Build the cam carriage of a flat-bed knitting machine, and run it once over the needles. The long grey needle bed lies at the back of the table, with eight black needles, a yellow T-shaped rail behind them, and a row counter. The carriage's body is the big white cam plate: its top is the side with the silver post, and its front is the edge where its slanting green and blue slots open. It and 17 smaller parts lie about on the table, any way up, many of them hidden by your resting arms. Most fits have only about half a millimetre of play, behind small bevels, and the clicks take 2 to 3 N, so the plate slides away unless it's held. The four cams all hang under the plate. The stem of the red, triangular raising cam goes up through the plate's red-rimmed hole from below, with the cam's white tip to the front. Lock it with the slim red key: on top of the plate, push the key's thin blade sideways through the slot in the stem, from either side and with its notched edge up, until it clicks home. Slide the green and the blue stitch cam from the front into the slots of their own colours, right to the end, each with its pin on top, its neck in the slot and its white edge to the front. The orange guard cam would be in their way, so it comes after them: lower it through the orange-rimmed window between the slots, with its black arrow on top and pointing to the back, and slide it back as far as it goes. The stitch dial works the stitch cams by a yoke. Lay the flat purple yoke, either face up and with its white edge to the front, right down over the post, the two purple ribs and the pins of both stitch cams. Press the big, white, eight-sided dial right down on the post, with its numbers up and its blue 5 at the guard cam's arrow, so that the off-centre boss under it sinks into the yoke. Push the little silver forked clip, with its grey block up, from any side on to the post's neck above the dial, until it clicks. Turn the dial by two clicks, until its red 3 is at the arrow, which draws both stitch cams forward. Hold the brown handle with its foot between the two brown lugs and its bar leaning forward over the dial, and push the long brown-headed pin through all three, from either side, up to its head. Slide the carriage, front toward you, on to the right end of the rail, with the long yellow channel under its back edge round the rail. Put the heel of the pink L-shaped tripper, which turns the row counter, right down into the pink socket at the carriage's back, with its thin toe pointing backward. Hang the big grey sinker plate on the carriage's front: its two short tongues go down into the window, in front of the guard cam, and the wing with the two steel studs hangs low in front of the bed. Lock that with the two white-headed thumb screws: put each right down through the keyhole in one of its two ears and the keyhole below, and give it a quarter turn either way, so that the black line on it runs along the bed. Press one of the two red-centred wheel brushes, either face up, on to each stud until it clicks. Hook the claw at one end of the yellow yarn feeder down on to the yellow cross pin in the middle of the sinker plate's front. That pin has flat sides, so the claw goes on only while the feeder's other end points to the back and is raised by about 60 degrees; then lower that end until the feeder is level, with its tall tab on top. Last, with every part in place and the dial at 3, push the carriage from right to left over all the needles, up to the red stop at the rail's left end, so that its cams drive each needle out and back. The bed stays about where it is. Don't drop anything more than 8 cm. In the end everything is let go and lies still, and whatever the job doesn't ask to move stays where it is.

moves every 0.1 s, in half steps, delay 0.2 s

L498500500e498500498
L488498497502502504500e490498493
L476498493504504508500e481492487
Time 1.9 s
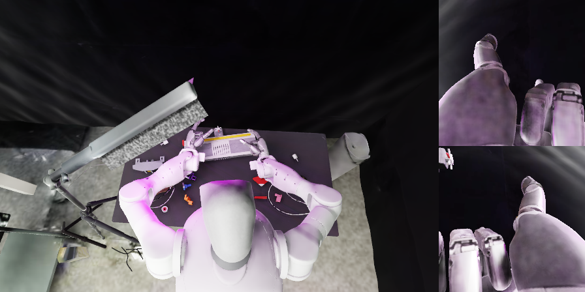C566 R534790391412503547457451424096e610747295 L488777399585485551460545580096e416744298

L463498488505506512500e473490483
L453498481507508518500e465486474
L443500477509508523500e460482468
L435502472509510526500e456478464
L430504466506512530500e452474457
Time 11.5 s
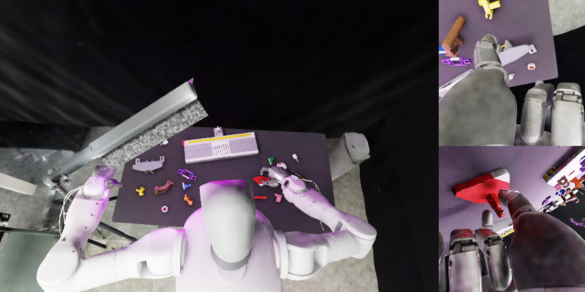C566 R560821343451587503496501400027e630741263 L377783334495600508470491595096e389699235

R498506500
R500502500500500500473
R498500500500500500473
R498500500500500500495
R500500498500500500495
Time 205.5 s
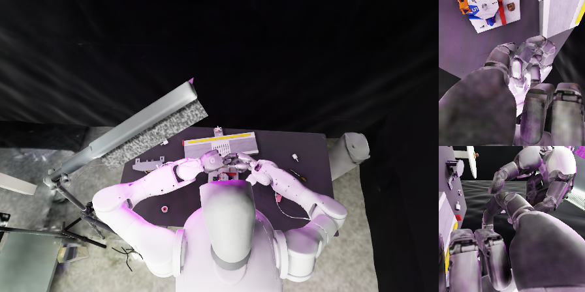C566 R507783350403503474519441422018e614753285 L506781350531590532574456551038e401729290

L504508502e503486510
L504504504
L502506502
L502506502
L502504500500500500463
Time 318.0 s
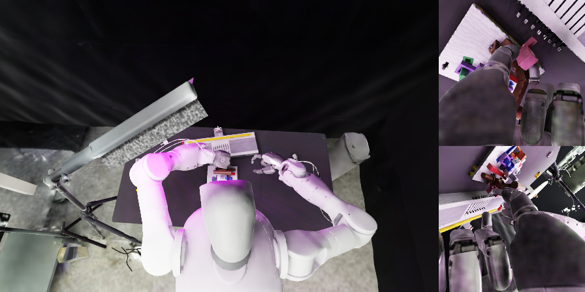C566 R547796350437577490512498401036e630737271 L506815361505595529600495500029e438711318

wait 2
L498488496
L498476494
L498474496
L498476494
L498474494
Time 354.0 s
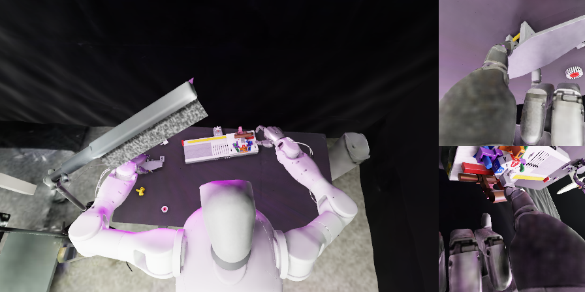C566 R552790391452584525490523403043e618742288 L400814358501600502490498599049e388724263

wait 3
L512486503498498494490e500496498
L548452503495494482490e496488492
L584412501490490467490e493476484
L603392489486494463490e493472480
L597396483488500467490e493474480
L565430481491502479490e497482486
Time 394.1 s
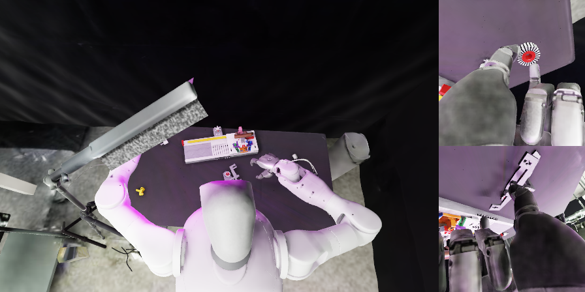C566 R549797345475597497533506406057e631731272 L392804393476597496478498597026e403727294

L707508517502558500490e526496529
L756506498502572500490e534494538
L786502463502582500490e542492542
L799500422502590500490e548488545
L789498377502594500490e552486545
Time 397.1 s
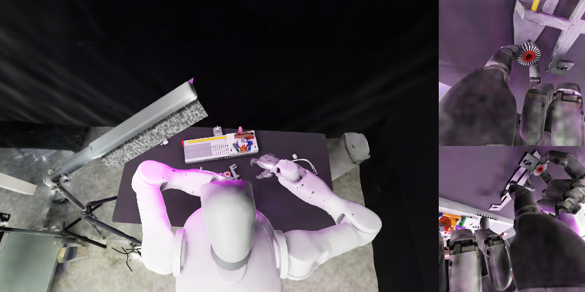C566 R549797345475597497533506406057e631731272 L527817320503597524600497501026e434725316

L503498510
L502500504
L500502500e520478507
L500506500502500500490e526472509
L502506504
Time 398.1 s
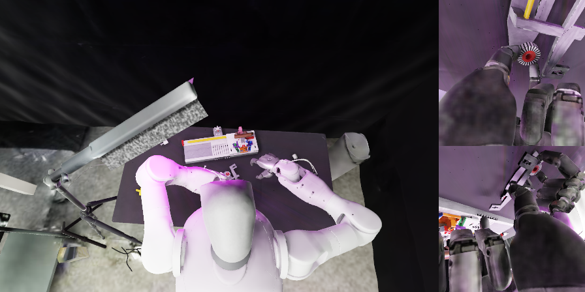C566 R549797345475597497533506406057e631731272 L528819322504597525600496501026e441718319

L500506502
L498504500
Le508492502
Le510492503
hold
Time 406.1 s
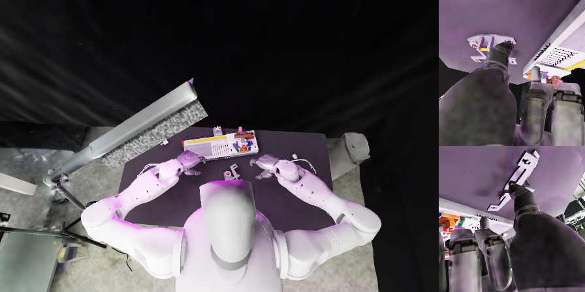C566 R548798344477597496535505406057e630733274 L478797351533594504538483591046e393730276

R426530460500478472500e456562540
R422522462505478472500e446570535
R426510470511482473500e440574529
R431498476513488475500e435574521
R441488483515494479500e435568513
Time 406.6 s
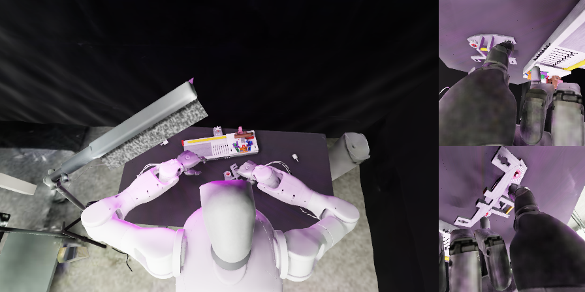C566 R531805335503600496551495414057e619747282 L478797351533594504538483591046e393730276

R452480489515496485500e444556505
R468480494513500491500e456542500
R482488499508502494500e474524499
R492496500e488510499
hold
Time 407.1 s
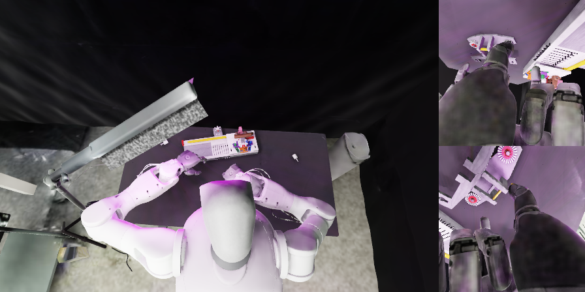C566 R519802332518598509554498416057e606762285 L478797351533594504538483591046e393730276

hold
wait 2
R496514502e494506498
R484544499506502494500e477526489
R474564495508502492500e463538480
R476552491506502494500e471532482
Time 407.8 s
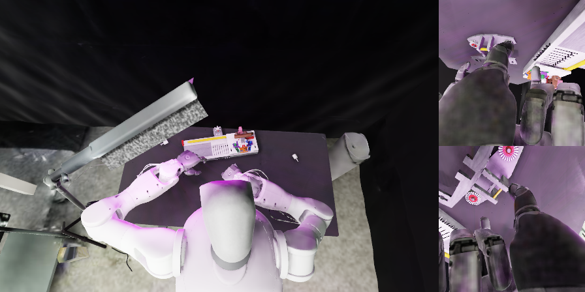C566 R518804333520597511553498415057e603764284 L478797351533594504538483591046e393730276

R488522493e486514491
R496504498
hold
hold
hold
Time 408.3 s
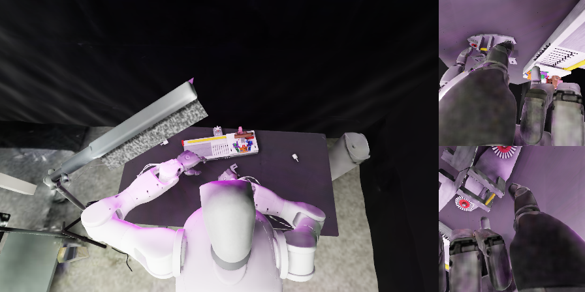C566 R515812331524596514552500414057e598769282 L478797351533594504538483591046e393730276

R500508502
R502514502
R504516502
R504514502e517476521
R504512500500500502500e517472527
R506510504
R504512502
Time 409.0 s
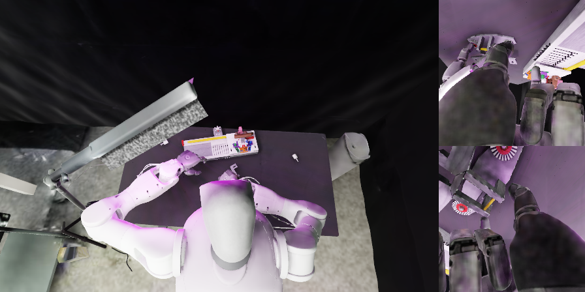C566 R515816332523596514552500414057e600767283 L478797351533594504538483591046e393730276

R502510502
R502508500e507484514
R502506500e507482516
R504506504
R502508500
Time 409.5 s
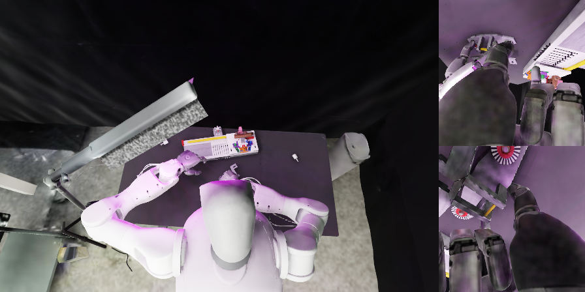C566 R516818332523596514552500414057e601765286 L478797351533594504538483591046e393730276

R502508500
R502506500
R502506500
R502506500
R502506500
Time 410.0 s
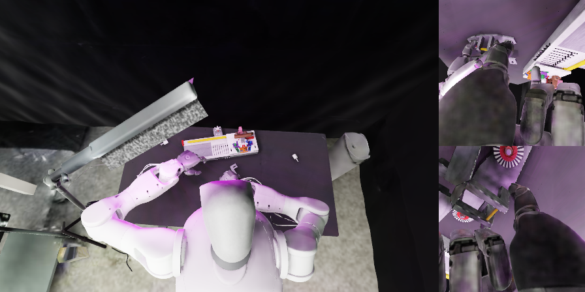C566 R516820333523596514552501414057e602764286 L478797351533594504538483591046e393730276

R502508502e504490508
R502508502e504490508
R502506502502502500500
hold
R500502498500500500460
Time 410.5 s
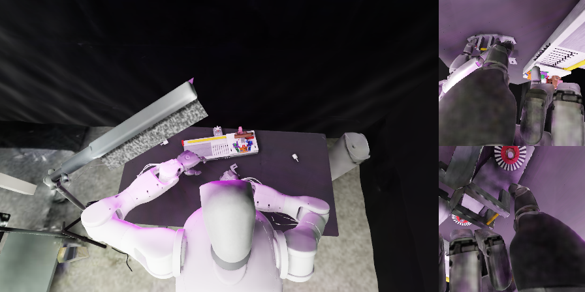C566 R517821333523596515551501414057e602763287 L478797351533594504538483591046e393730276

R500500500500500500460
R500500500500500500464
R500500500500500500464
R500500500500500500464
hold
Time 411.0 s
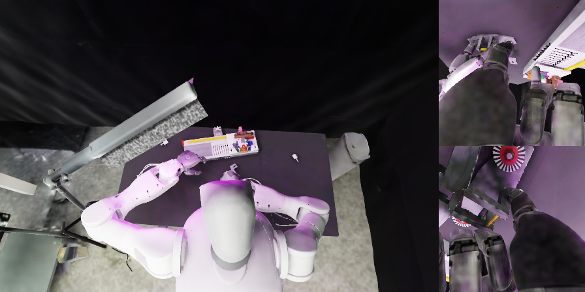C566 R517822333523596515551501414039e602762288 L478797351533594504538483591046e393730276

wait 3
R480482503498490508490e503484518
R448448505495472518490e503452548
R446440505497470516490e501446552
R476468503500486506490e501472526
R496494500
hold
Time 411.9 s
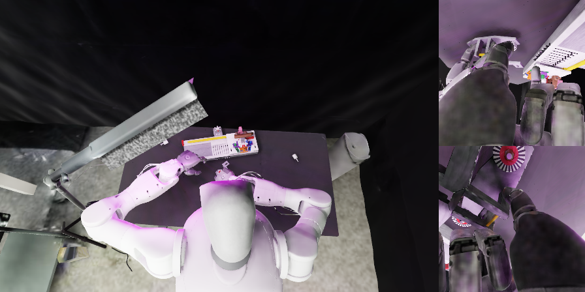C566 R508813333512598515564504423039e602755295 L478797351533594504538483591046e393730276

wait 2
R498500502500498502490e500496502
R492500502500492504490e502488508
R486502503502486506490e501478518
R480502505504480508490e501466526
R482504507506474508490e500456530
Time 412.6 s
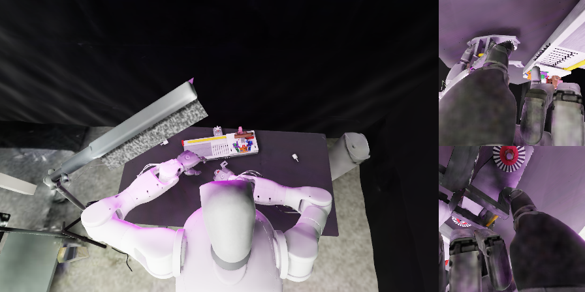C566 R507813333509598515567506426039e603752297 L478797351533594504538483591046e393730276

R487504509506468506490e500446532
R499504512506462506490e502438532
R511504515506460504490e502430530
R529502520506458500490e503424526
R545498522508456498490e503420522
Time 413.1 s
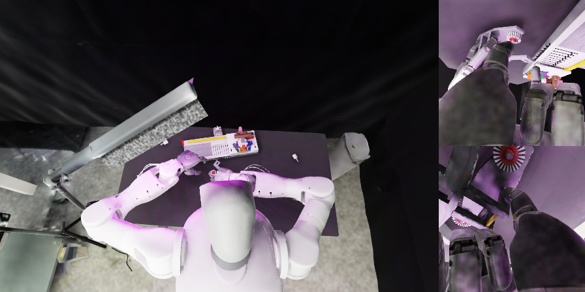C566 R504815335497598520585513449039e603739304 L478797351533594504538483591046e393730276

R563494527508458496490e505418516
R578490530506460494490e506418508
R588484531507462490490e504420504
R592478531509464488490e504426498
R593474529507468488490e504434494
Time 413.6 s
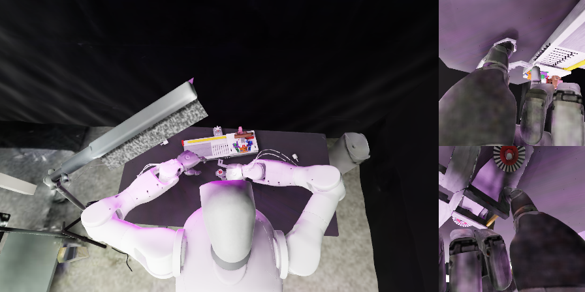C566 R520814342491597523598512486039e604718309 L478797351533594504538483591046e393730276

R587474525505472490490e504442492
R575474520505478490490e503454490
R557480513504484492490e502466492
R536488508502492496490e502480494
R514494503e500492498
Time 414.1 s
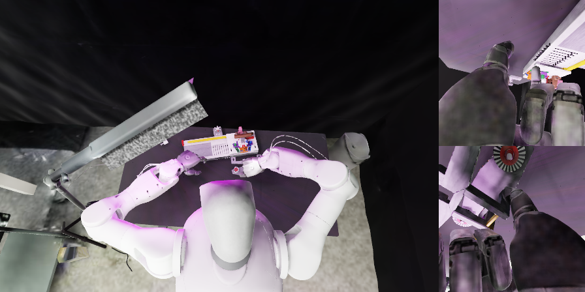C566 R542807348494596526599503512039e605703307 L478797351533594504538483591046e393730276

hold
hold
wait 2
R499506510e492506508
R494522534e475522521
R485538555498500498490e456542534
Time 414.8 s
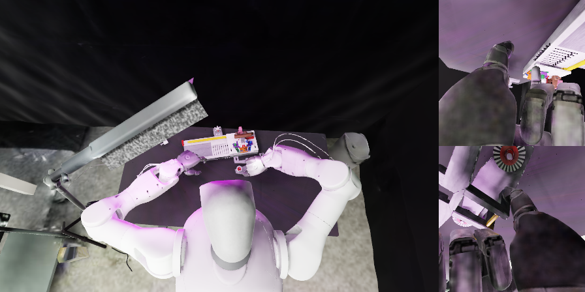C566 R545806349495596527599502514039e604702307 L478797351533594504538483591046e393730276

R477544563e448552537
R471540555500498500490e450550529
R476528533e467536518
R487512511e486514507
hold
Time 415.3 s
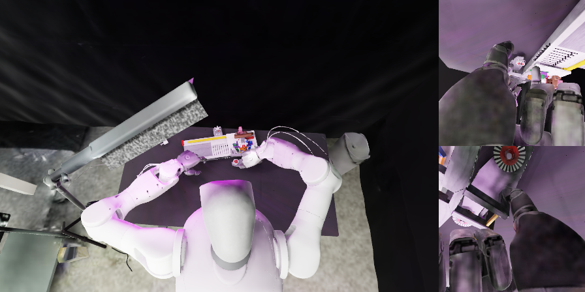C566 R541815363495596527599501514039e594711314 L478797351533594504538483591046e393730276

hold
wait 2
R500502504
R500504508
R498506508500502500490
R496504508
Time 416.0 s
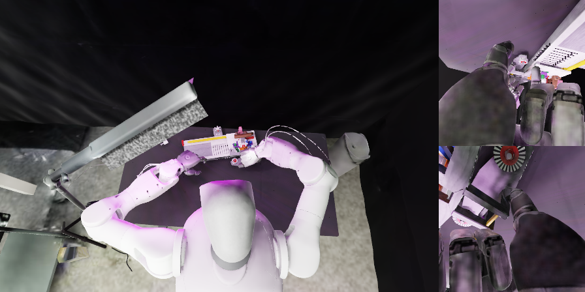C566 R540817364495596527599501514039e592713315 L478797351533594504538483591046e393730276

R498502504e482490507
R500502504e480488507
R498502508
R498502506
R500502504
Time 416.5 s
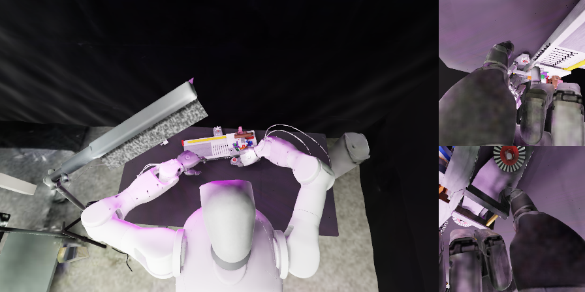C566 R539817366495596527599501513039e589713316 L478797351533594504538483591046e393730276

R500502504
R498502504
R498502506e486494505
R498502506e484494505
R498500506
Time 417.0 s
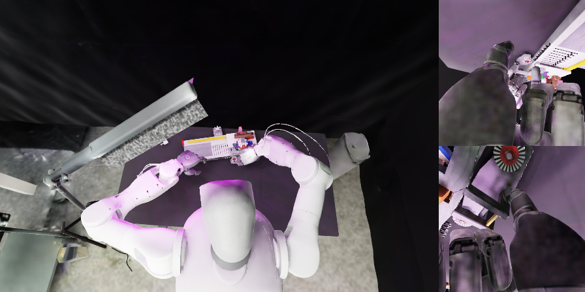C566 R539818367495596527599501513039e588714317 L478797351533594504538483591046e393730276

R500502502
R500506500
R500506500
R500506500
R500504500
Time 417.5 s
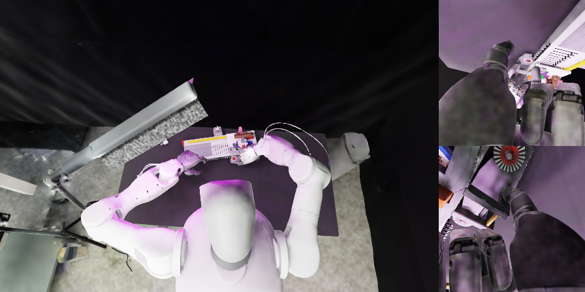C566 R539819368495596527599501513039e586714317 L478797351533594504538483591046e393730276

hold
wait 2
R500504500
R502504500
R502504500498498500490
R502504500
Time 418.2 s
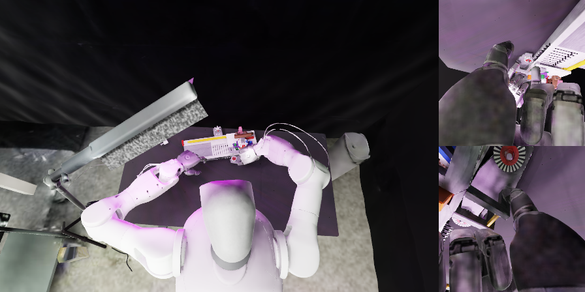C566 R539819368495596527599501513039e585715317 L478797351533594504538483591046e393730276

R500504502498498502490
R502504502
hold
hold
hold
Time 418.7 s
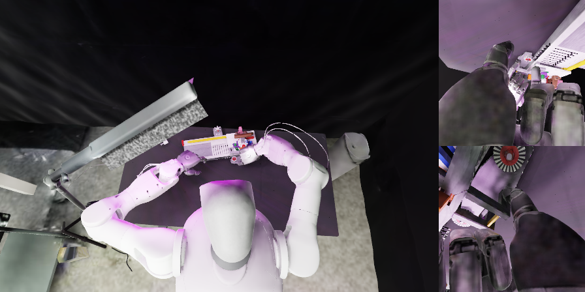C566 R539820368494597525599502515039e585717318 L478797351533594504538483591046e393730276

hold
R500500500498500500522
R500500500498500500522
R500500500500500500520
hold
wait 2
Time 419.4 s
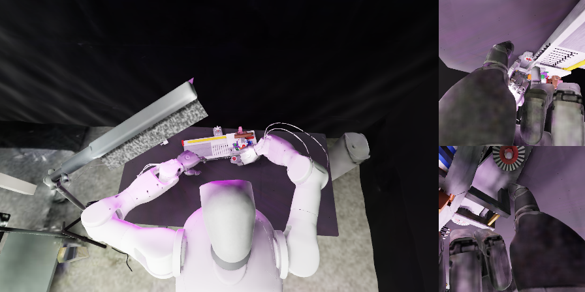C566 R539821368494597525599502515056e585717318 L478797351533594504538483591046e393730276

hold
R500488496
R500476494
R502472496
R502480496
R502492500
hold
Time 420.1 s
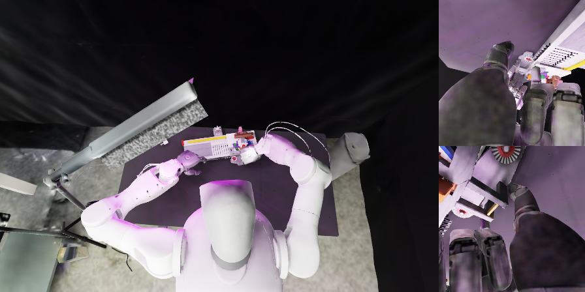C566 R539816367494597524599502515057e586713317 L478797351533594504538483591046e393730276

hold
hold
L483504527498492500500e504504504
L441506587494472496500e509510517
L411504623491458489500e515514525
L427500598493464490500e513512521
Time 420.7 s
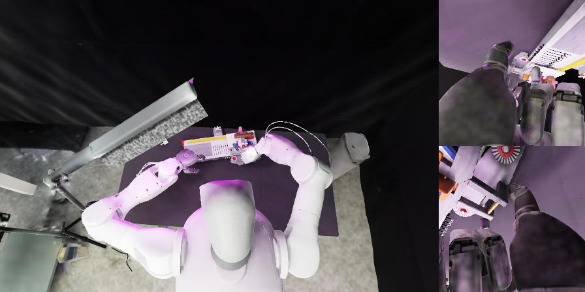C566 R540815367494597525599502515057e587712317 L474797356533594505532484593046e394731277

L472498539496486496500e506506508
L498500506
hold
hold
hold
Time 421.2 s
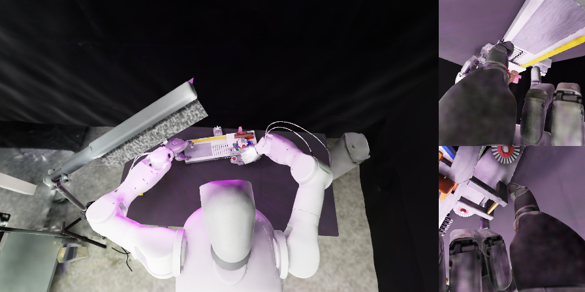C566 R540816367494597525599502515057e587712317 L463797372537593508513487598046e396733280

L496502506500498500500e500502500
L481510523498490496500e506506506
L462520542496482494500e511514513
L445530555496476492500e517520517
L432536564495470490500e521524521
L420540568495464488500e525528523
L414544563497462488500e527530521
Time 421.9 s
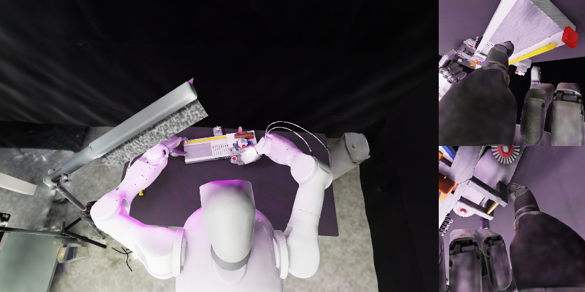C566 R540816367494597525599502515057e587712317 L452802382540591511497489599046e399736283

L409548553497462488500e529530522
L412548543497462488500e529528520
L418544532497466490500e527526517
L431538520496470492500e525522513
L445530511498476494500e518516509
